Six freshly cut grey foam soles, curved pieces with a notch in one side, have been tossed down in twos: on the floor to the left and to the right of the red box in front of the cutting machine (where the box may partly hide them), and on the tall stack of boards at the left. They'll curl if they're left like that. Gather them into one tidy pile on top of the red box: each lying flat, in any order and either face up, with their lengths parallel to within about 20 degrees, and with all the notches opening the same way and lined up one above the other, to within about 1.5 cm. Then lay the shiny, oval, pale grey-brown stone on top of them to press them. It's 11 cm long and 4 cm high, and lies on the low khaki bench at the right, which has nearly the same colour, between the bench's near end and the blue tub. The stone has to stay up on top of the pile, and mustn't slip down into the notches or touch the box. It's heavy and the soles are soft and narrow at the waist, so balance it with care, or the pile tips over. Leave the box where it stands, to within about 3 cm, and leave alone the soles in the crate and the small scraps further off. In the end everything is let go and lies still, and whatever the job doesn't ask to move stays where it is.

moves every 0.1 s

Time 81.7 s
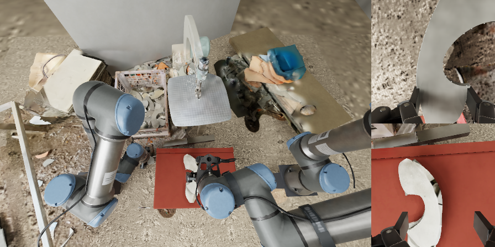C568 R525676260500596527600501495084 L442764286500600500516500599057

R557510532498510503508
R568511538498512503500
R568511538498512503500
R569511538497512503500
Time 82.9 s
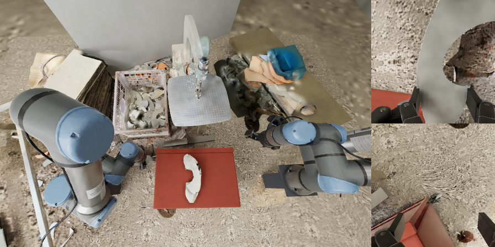C568 R597687301500598517587508452088 L441746284501600500478500597057

R570512538497512502500 L499455494500473499490
R570512538497512502500 L501457495500473499490
R569512538497512502500 L501457495501474499490
R569511538498512502500 L502457495501474499490
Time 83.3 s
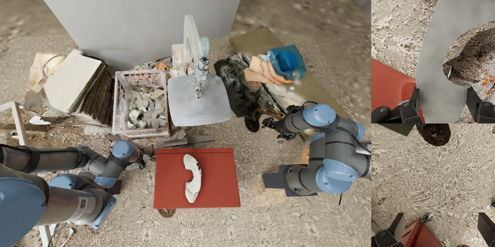C568 R621691315500599514579509439088 L441730281501600500447500585057

R570512537497512501500 L503457495501474499490
R570512537497512501500 L507456495501473499490
R570513537497512501500 L510455494501471498490
R569511538498512501500 L516455493500471498490
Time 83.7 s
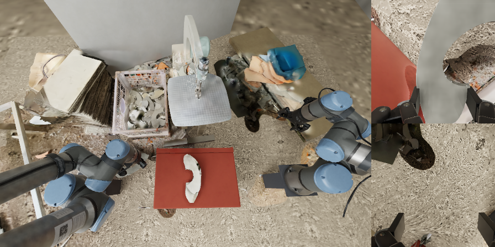C568 R646695328500599511568508428088 L443715279502600502421501561057

R569511538497512501500 L518457493500470499490
R569511538497512501500 L527460492499471499490
R569511538497512501500 L532462492500470500490
R569512538497512501500 L541465491499471500490
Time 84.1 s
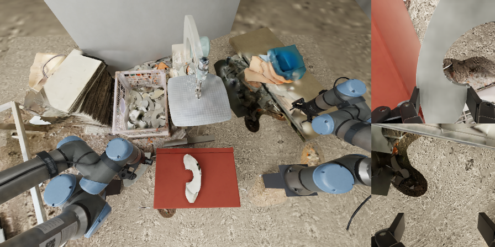C568 R671699342500600507557506418088 L452701276503600502404502528057

R569511537497512501500 L545468491499471500490
R569512537497512501500 L549472491499472500490
R569512537497512500500 L550474491499472500490
R569512538497513500500 L551476491499474501490
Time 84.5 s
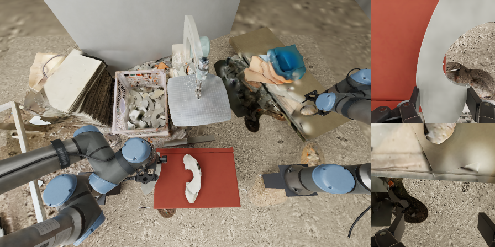C568 R695702356500600504543503410088 L470691273502600501400502493057

R569512538497513500500 L550478491499475501490
R565511534497512501500 L544482492499479501490
R561511532498510501500 L538485494499482501490
R546509524498508500500 L528489496499487501490
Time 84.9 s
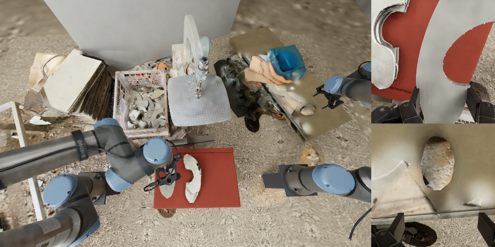C568 R718706369500600501530501405088 L485684270500600500405500468057

R535508518498506500500 L522491496500490500490
R517504508499503500500 L511495498500495500490
R509503503 L505497499
R500502499
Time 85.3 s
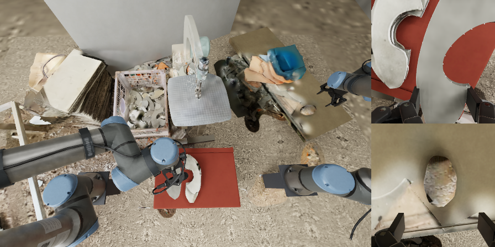C568 R724707373500600500526500404088 L488683269500600500408500462057

hold
R500501498
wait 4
R504515500 L512504500
R507529501500502500500 L523508501
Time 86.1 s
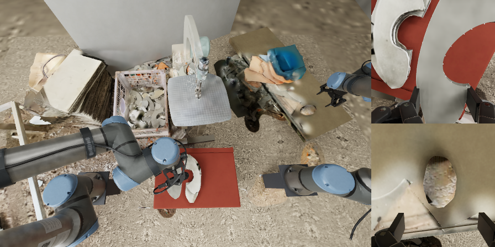C568 R725709373500600501526501403088 L491683269500600500408500462057

R511551500 L542514501
R512561500499503500500 L551517501
R509561499 L550523500
R506552500 L540527500
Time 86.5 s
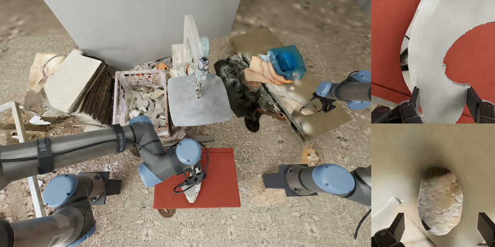C568 R729729373500600500524500403088 L507690270500600500408500462057

R502537500 L522528500
R501530499 L512527500
R500524499 L502521499
R500523499 L500518499
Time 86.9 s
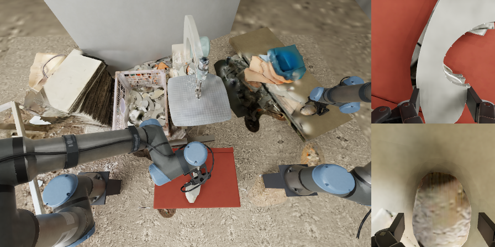C568 R729740373500600500523500403088 L512698270500600500408500462057

R500515500 L499509499
R500507500 L499505499
hold
hold
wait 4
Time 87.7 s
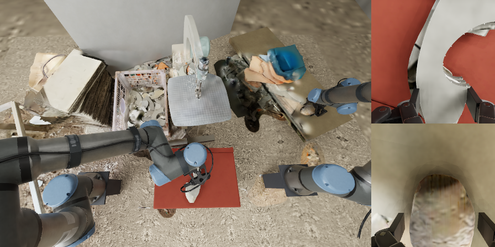C568 R729742373500600500523500403088 L512700270500600500408500462057

R500499500500501500460 L500500500500500500531
R500498500500501500460 L500499500500500500531
R500494500500501500460 L500500500500500500531
R500489500500500500460 L500500500500500500523
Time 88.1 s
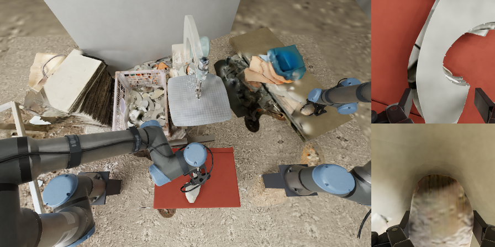C568 R729742372500600499523499403072 L512700270500600500408500462082

R500476500501500500460 L500495500500500500512
R500466500501500500460 L500489500
R500456500 L500476501
R500452499 L500467503
